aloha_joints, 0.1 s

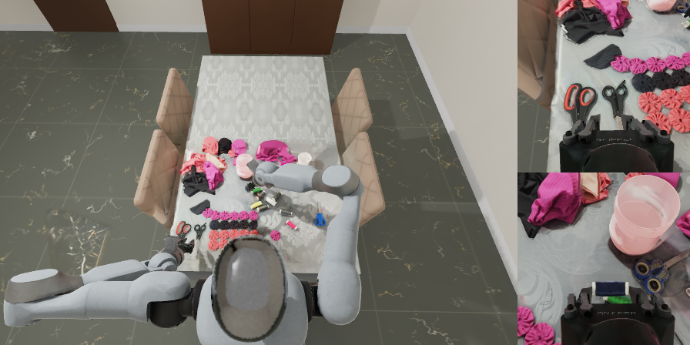R joints 26 79 -97 75 121 -33 16, 581 32 52, 28 24 -93, 66 -75 1, 57. L joints 36 9 61 -139 -85 -1 -38, 291 304 76, 59 -6 -81, -11 -99 0, 33. Camera -81 -20 1306, 51 1 -86, 2 -100 0
[0.620, 0.158, 1.067, -2.426, -1.477, -0.012, -0.661, 0.33, 0.460, 1.385, -1.700, 1.311, 2.107, -0.571, 0.271, 0.56]

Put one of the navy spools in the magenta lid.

[0.657, 0.300, 1.128, -2.447, -1.340, -0.161, -0.542, 0.34, 0.428, 1.325, -1.656, 1.284, 2.342, -0.504, 0.510, 0.16]
